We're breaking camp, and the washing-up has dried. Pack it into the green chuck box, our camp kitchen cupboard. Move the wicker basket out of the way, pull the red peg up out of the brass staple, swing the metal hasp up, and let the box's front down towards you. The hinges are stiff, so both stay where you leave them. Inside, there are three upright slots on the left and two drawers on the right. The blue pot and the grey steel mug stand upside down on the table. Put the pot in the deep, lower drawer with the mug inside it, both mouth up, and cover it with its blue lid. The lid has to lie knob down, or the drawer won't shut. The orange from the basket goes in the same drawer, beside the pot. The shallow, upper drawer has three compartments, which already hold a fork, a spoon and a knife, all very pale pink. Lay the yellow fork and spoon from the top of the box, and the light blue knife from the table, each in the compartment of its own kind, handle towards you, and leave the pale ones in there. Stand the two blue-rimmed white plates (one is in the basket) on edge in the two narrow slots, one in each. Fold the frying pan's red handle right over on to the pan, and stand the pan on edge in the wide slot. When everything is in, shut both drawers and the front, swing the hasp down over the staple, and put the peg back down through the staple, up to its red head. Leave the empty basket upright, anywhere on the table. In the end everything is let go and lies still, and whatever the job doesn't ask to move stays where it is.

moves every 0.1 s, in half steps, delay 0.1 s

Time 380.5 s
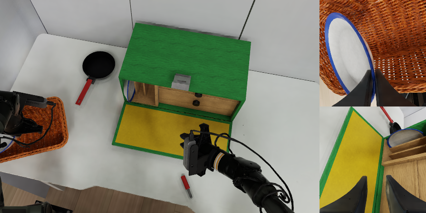C565 R516710319436550558500424565024 L383716328472596496596527490003

L507486505
L505488505
L505492503
L502496502
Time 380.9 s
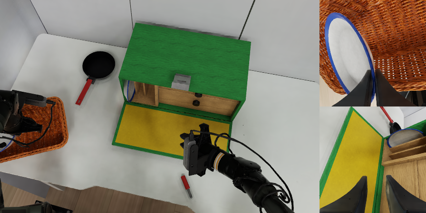C565 R516710319436550558500424565024 L384714329473596497596527490003

hold
hold
hold
L506482507505502497497
L513462512509502494497
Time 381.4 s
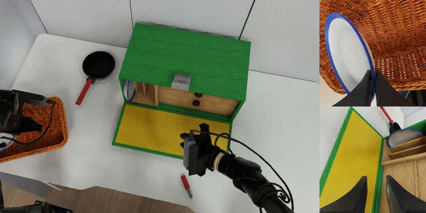C565 R516710319436550558500424565024 L384714329474596498596526490003

L527452529519504486497
L540454543526506480497
L548462555530508479497
L552466565533506481497
